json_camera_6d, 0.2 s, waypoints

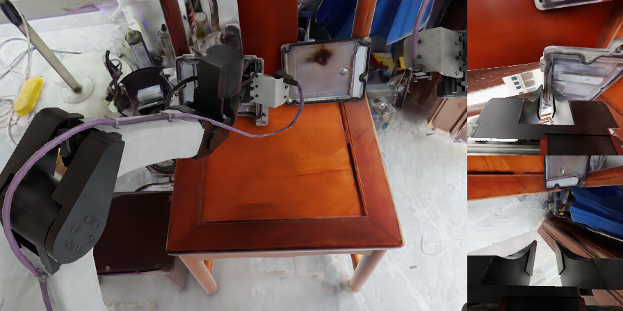R 358 -128 596, -19 1 98, -1 -100 0, 41. L -22 -189 749, 20 -64 75, 4 77 64, 15. Camera 691, -11 -49 -86
{"right": {"position": [0.358, -0.128, 0.596], "rotation": [-0.982, 0.008, -0.189, -0.008, -1.000, 0.004], "gripper": 0.041}, "left": {"position": [-0.022, -0.189, 0.749], "rotation": [0.980, 0.099, -0.173, 0.036, 0.765, 0.643], "gripper": 0.015}}

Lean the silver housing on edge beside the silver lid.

{"right": {"position": [0.358, -0.128, 0.596], "rotation": [-0.982, 0.008, -0.189, -0.008, -1.000, 0.004], "gripper": 0.042}, "left": {"position": [-0.024, -0.202, 0.736], "rotation": [0.981, 0.087, -0.172, 0.054, 0.733, 0.678], "gripper": 0.000}}
